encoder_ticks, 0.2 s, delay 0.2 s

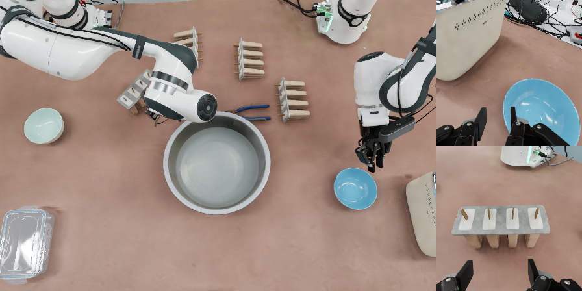R joints -1 61 62 -91 -39 73 -156, 336 -201 104, -46 -55 -70, -77 64 0, 73. L joints 41 24 -44 -136 133 147 -151, 592 510 94, 71 22 -66, 44 -88 18, 35. Camera 830 29 1042, -32 -2 -95, 2 100 -3
2040,2738,2751,1009,1602,2884,276,73,2514,2319,1542,501,3563,3721,330,35

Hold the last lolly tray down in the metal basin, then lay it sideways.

2035,2739,2755,1004,1597,2885,280,73,2514,2329,1538,514,3572,3729,320,35
